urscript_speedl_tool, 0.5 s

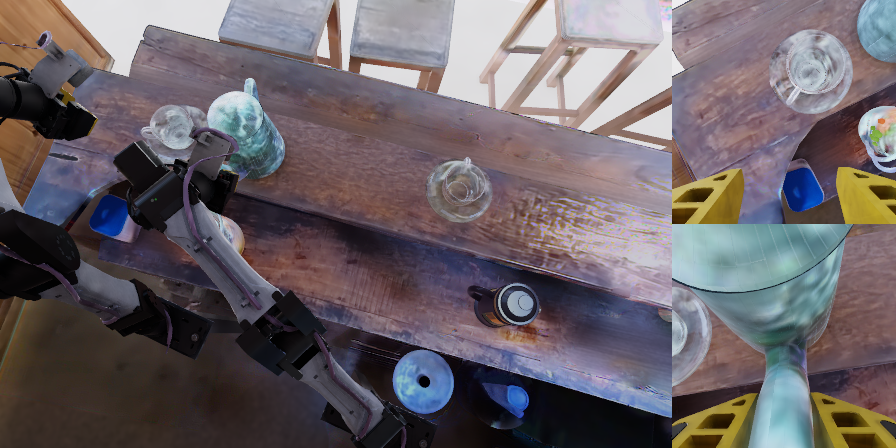R -214 829 291, 22 80 57, 92 4 -40, 26. L -445 747 377, 28 91 32, 76 0 -65, 51. Camera 1121, 0 97 23, 100 0 0

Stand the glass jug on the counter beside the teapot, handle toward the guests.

speedl(in_tool([-0.003, 0.001, 0.002, -0.01, -0.01, -0.01]), a=5) # right
rq_move(78) # right
speedl(in_tool([0.000, 0.000, 0.000, 0.00, 0.00, 0.00]), a=5) # left
rq_move(116) # left
